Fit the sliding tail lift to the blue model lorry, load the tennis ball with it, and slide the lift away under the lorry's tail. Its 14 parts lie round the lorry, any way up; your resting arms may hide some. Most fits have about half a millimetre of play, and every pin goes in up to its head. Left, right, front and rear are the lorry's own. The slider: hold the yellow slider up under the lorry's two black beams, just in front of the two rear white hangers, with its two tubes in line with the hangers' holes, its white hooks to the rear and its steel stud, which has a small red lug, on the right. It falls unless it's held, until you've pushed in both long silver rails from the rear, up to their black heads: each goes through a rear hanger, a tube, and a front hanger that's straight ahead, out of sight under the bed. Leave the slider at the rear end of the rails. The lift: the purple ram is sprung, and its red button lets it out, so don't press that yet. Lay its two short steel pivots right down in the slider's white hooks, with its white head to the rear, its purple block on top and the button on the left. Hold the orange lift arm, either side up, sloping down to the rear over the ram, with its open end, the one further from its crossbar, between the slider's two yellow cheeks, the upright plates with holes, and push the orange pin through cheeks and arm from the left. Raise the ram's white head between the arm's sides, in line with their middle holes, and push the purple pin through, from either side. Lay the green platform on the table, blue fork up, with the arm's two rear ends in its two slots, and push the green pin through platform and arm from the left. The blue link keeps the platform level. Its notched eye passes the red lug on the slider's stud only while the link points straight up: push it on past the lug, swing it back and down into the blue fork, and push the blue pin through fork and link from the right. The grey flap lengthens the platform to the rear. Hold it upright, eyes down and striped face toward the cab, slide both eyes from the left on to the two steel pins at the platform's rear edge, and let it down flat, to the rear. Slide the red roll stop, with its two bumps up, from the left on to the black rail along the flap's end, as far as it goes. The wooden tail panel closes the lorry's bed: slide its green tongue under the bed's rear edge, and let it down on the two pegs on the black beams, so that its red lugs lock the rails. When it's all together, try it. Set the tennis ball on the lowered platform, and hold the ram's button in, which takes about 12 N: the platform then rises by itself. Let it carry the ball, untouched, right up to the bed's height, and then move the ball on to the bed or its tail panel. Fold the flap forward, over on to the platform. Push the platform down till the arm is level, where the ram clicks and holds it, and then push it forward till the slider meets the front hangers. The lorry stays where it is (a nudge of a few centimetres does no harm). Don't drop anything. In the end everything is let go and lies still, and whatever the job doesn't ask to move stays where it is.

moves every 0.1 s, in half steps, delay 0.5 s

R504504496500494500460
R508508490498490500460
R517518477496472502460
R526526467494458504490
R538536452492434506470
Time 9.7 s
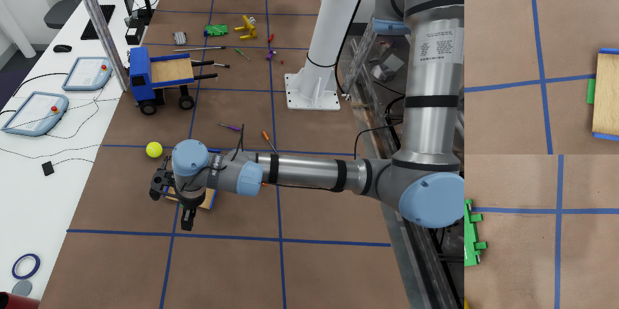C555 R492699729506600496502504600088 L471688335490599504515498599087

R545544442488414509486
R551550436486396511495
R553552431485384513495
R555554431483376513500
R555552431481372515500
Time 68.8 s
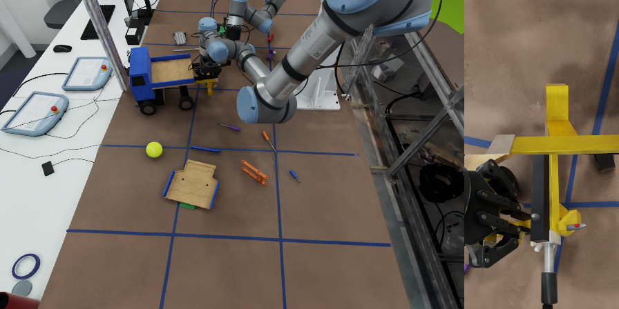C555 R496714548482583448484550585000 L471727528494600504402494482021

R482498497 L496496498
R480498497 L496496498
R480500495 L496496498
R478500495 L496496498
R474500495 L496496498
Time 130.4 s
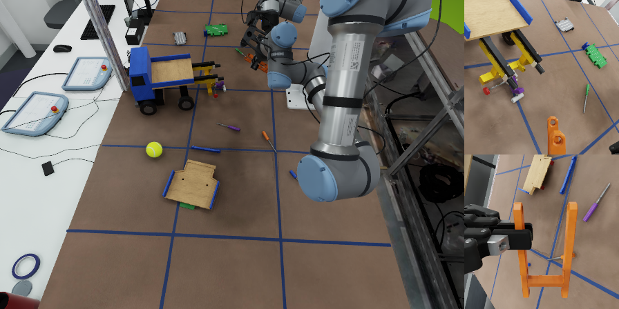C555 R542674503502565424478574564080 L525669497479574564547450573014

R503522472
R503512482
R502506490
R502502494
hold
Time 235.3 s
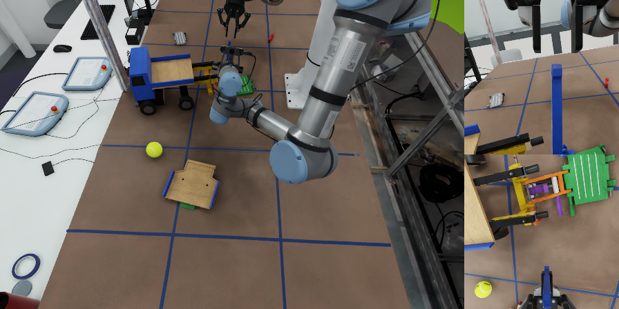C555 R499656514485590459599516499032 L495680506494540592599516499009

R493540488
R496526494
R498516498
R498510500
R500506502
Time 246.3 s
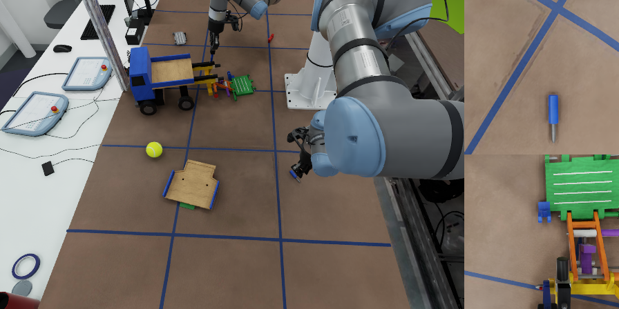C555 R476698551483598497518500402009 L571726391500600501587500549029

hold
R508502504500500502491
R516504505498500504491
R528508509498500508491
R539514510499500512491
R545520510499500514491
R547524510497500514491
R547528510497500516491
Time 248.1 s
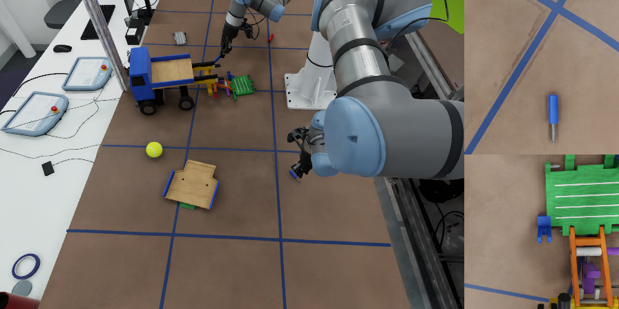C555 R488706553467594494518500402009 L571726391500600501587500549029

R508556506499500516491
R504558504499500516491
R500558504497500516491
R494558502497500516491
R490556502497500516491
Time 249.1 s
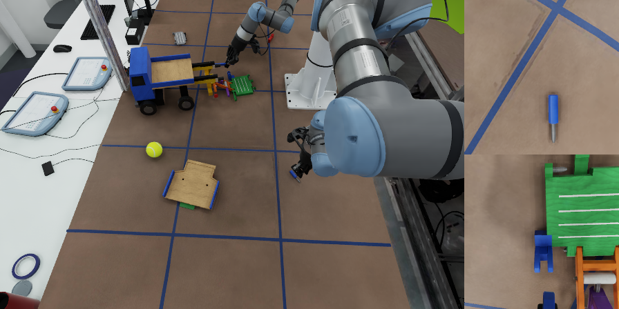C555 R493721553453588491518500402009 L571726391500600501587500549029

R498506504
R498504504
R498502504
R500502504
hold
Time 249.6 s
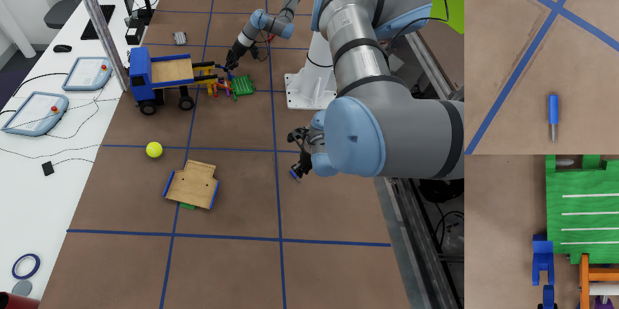C555 R491727553448585490519500402009 L571726391500600501587500549029

hold
hold
hold
hold
hold
R498502498500500506491
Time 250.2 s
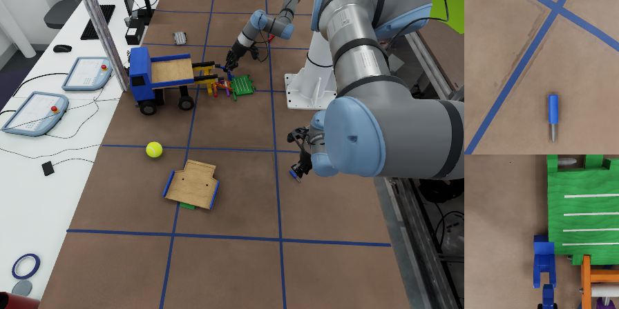C555 R491728553447584490519500402009 L571726391500600501587500549029

R494506500500498510491
R492508500499498516491
R488512501497498520491
R488514499497498522491
R488514499495500524491
R488514497495500524491
R488514497495500524491
R488512497495500522491
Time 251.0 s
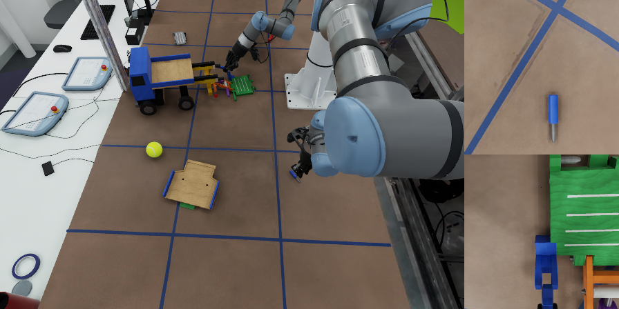C555 R491728554445583490519500402009 L571726391500600501587500549029

R488512499495500520491
R492508498497500514491
R494506500498500510491
R496502500
hold
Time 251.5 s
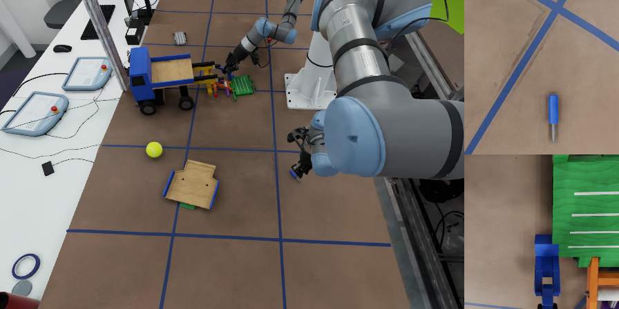C555 R489730554435575488519501402009 L571726391500600501587500549029

hold
hold
hold
hold
hold
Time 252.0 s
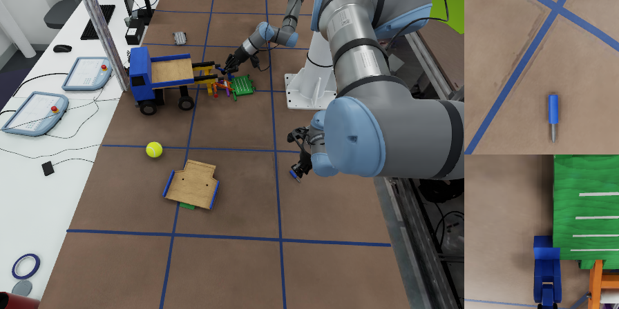C555 R488731553430570487519500402009 L571726391500600501587500549029

R500500500500500500520
R500500500500500500520
R500500500500500500520
R500500500500500500520
R506494500500500500510
R512488501
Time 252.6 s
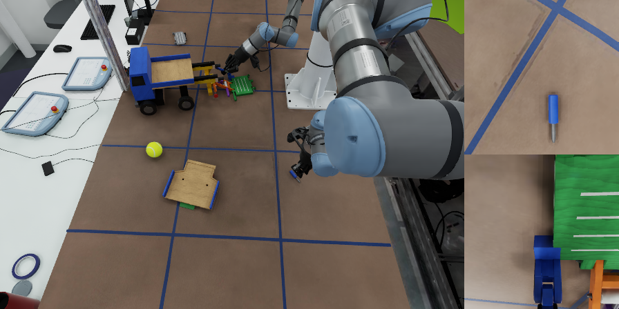C555 R488732553429570487519501402009 L571726391500600501587500549029

R526476503
R538464506
R544458508
R546456508
R540460508
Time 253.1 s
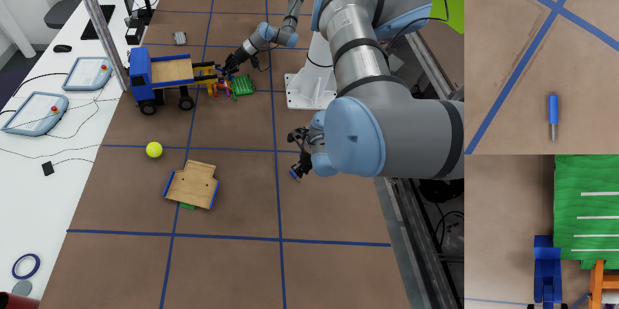C555 R488731553429569487519501402029 L571726391500600501587500549029

R534466506
R524476505
R516484503
R510492502
R506496500
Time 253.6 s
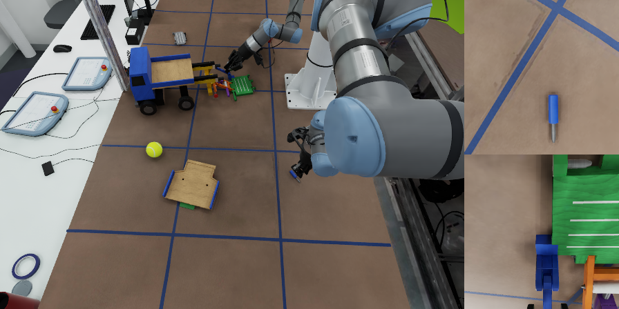C555 R493727554429569487519501402029 L571726391500600501587500549029

hold
hold
hold
hold
hold
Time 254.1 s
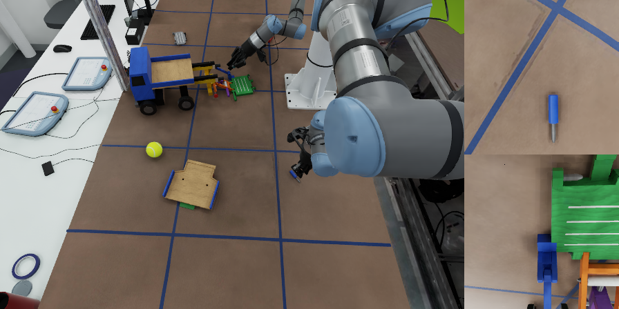C555 R496723555429569487519501402029 L571726391500600501587500549029

L496504506
L493510514
L482522535
L468534554
L463550564500498502500
L461562566
L468570552
L478572535
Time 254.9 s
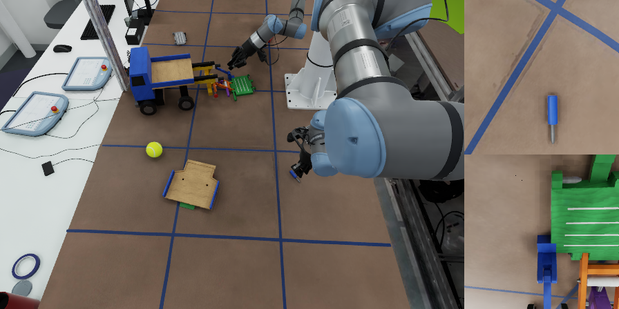C555 R497723555429569487519501402029 L571727392500600501587500549029

L487564521
L492554510
L494536504
L496522502
L496512502
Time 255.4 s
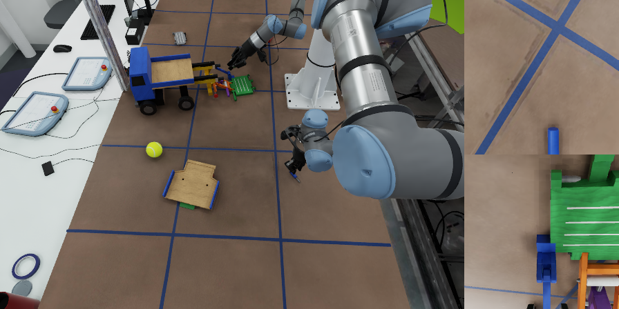C555 R497723555429569487519501402029 L567734400500600501587500550029

L498506502
L498502502
hold
hold
hold
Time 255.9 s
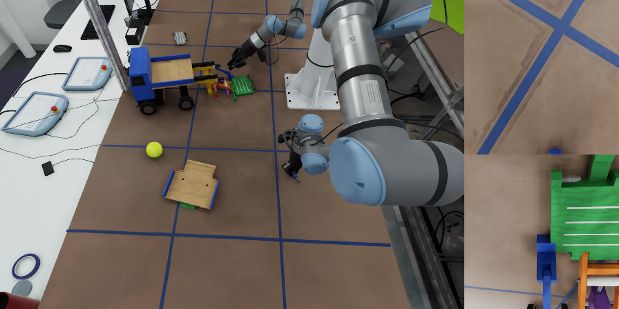C555 R497723555429569487519501402029 L566741402499600501587500550029

L498500500500498500471
L498500500500498500471
L500500500500498500471
hold
L500500498500500500483
L500500498500500500488
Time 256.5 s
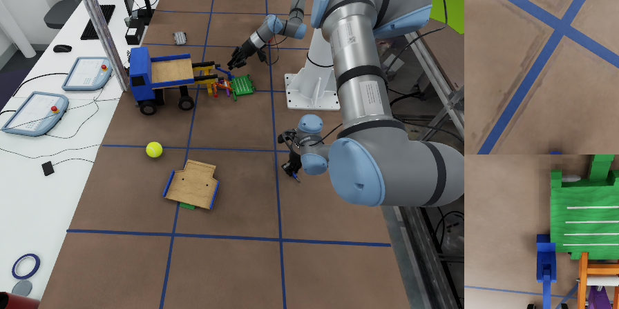C555 R497723555429569487519501402029 L566742402499600501587500550029

L500500500500500500488
L500500500500500500488
hold
hold
hold
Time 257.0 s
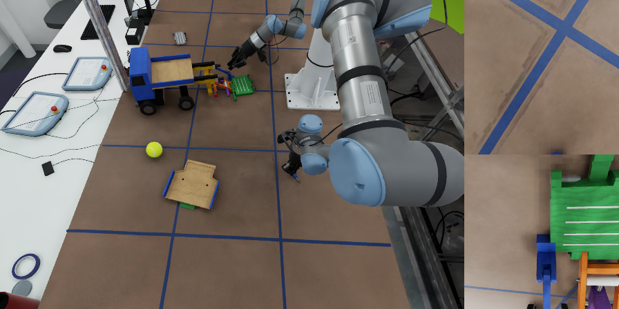C555 R497723555429569487519501402029 L565742402499600501586500551012

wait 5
L500490498
L500480498
L500454500500502500490
L498434502
L487422527500512500490
L476418549500518500490
L456424594500526500490
L440432631498532500490
L424444668500534500490
L413454690500536500490
L403464705500536500490
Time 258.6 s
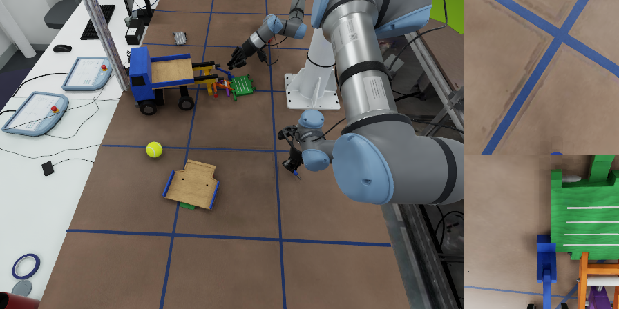C555 R497723555429569487519501402029 L565735403499600501587500549012

L400472713500536500490
L398480717500536500490
L398486721500536498490
L396496719500536498490
L396504721500536498490
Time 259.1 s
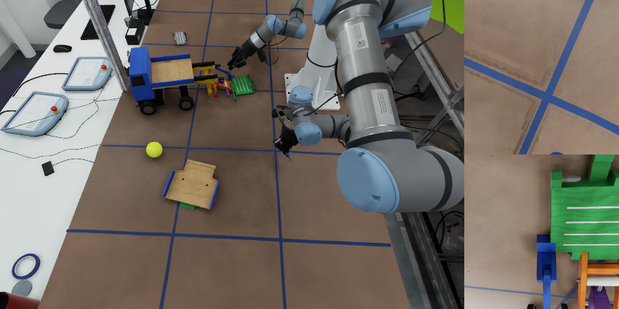C555 R497723555429569487519501402029 L556726422499600500594501535012

L398512717500536500490
L402520713500536500490
L411532692500536500490
L420540672500534500490
L438552633500532500490
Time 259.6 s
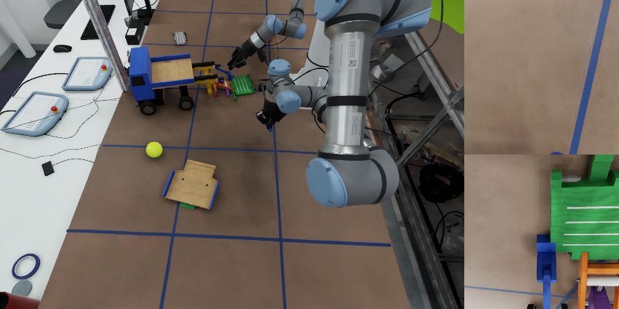C555 R497723555429569487519501402029 L541725455500600500599500516012

L455560600502528500490
L471566563502520500490
L482568539502512500490
L491562520502506500490
L496554510
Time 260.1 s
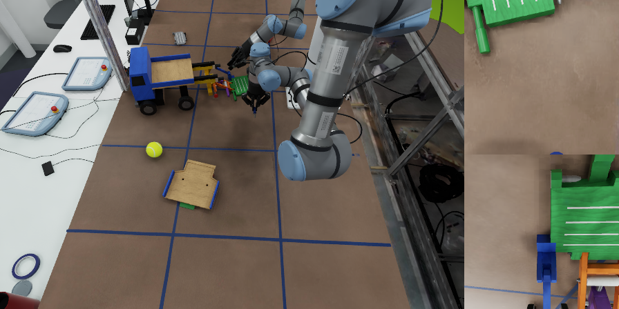C555 R497723555429569487519501402029 L527729484500600500600500498012

L502538506
L504524506
L504514504
L504508504
L504504504
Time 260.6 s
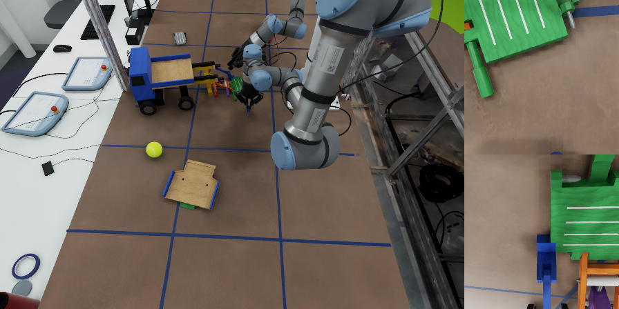C555 R497723555429569487519501402029 L522738494500600500599500489012

L504502504
L504502504
L504502504
hold
hold
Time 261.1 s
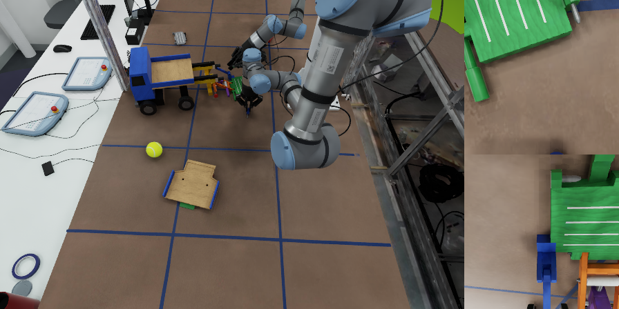C555 R497723555429569487519501402029 L522742494500600501599500488012

hold
hold
hold
hold
L500500498498500500520
L500500498498500500520
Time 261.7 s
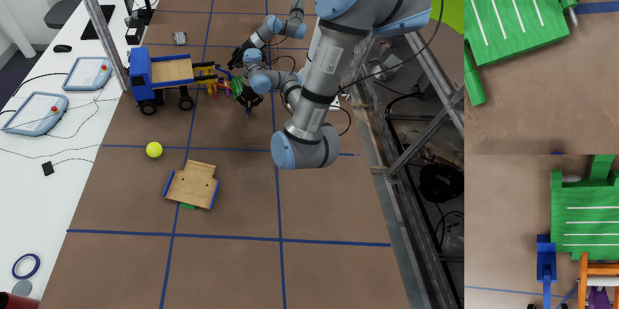C555 R497723555429569487519501402029 L523742495500600501599500488012

L500500496498500500520
L500500496498500500520
L500500496500500500515
hold
hold
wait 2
